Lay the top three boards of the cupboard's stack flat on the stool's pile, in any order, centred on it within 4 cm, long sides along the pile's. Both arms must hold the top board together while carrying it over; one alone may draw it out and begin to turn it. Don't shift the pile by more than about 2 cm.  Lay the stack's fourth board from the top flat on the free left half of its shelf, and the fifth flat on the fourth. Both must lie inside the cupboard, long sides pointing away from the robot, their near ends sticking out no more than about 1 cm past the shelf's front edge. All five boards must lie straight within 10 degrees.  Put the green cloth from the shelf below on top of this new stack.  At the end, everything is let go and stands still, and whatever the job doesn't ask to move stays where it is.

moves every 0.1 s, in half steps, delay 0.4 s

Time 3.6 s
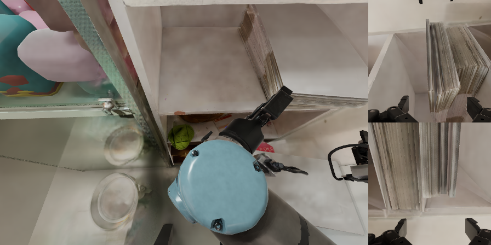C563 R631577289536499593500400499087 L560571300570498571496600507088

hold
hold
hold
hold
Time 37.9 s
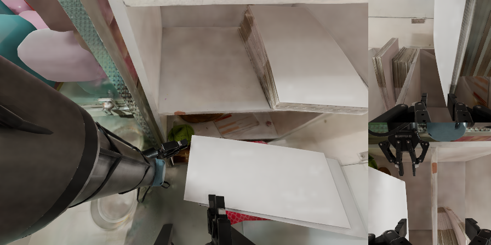C563 R529612250503499600500400499087 L506632290591500542500600500035

R724464594500522500500 L539492485
R727466589500524500500 L539492485
R729466584500524500500 L539492485
R731464579500524500500 L539492485
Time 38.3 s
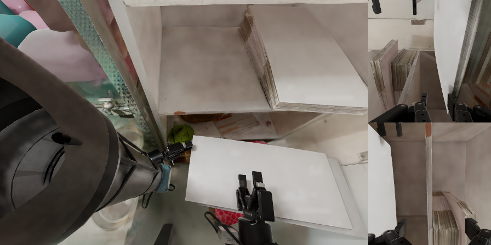C563 R554607264511499599500400499087 L511632288591500542500600500035

R732462576500524500500 L541492484
R732454574498524501500 L539492485
R729446573498524501500 L539492485
R717428569500520500500 L530492489
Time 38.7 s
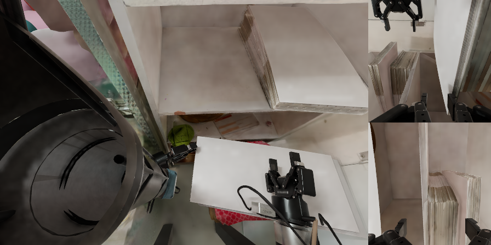C563 R581603276521499598500400499087 L515632286591500542500600500035

R702414564500518500500 L521492494
R660416550500512500500 L512492498
R624420538500508500500 L506492500
R579442523 L504492500
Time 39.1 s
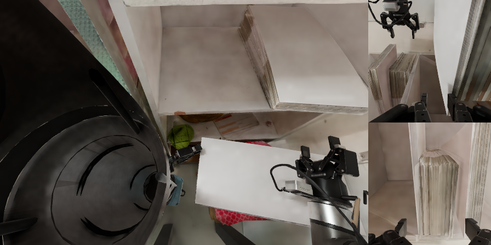C563 R608598286530499595500400499087 L520631285591500542500600500035

R545462513 L502492499
R524478506 L502494499
R510490503 L502496499
R503494501
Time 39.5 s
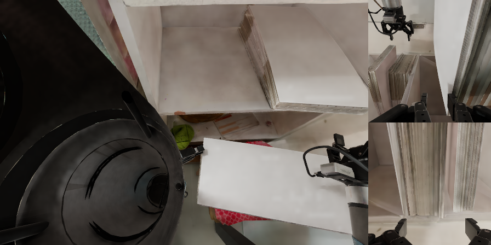C563 R629589293536499593500400499087 L522631284591500542500600500035

hold
hold
hold
hold
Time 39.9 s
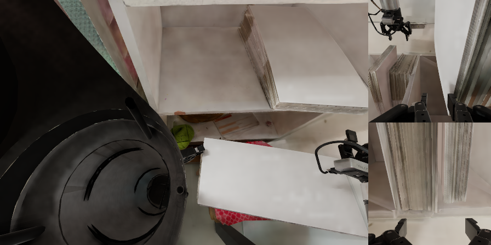C563 R634585294537499593500400499087 L522631284591500542500600500035

hold
hold
R501502515 L490488497
R507504529 L483474494
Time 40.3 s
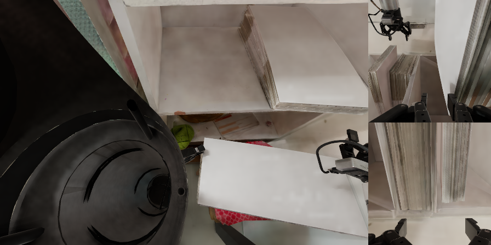C563 R634585294537499593500400499087 L522630284591500542500600500035

R508502550 L475434490500496500500
R510502565 L467398487500492500500
R496502557 L485360493500482500500
R480500544 L503330501500474500500
R466500528 L535320512500466500500
R454500515 L562316523500460500500
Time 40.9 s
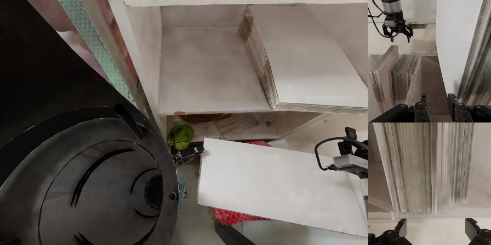C563 R634585297537499593500400499087 L521627283590500543500600500035

R448500509 L588324535500456500500
R445500506 L604332544500454500500
R442502505 L619346560500456500500
R441500503 L628356571500458500500
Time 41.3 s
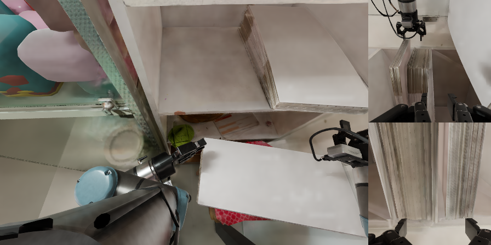C563 R632585302537499593500400499087 L521609284586500551500600501035

R444500504 L628380584500466500500
R446500504 L626398595500474500500
R460500502 L606426586500482500500
R473500502 L586448574500490500500
